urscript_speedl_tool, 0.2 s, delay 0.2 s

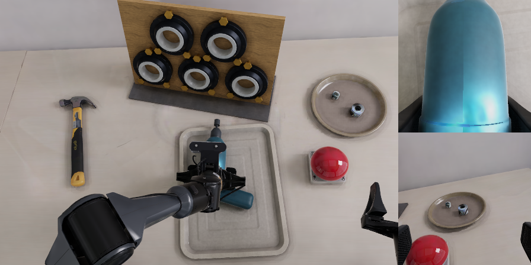R 337 679 180, 16 20 97, 98 10 -19, 100. L -37 852 295, 3 87 49, 99 3 -11, 65. Camera 877, -8 90 44, 100 8 0

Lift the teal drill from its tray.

speedl(in_tool([0.000, 0.000, 0.000, 0.00, 0.00, 0.00]), a=5) # right
rq_move(0) # right
speedl(in_tool([0.007, -0.001, 0.004, -0.07, 0.01, -0.04]), a=5) # left
rq_move(193) # left
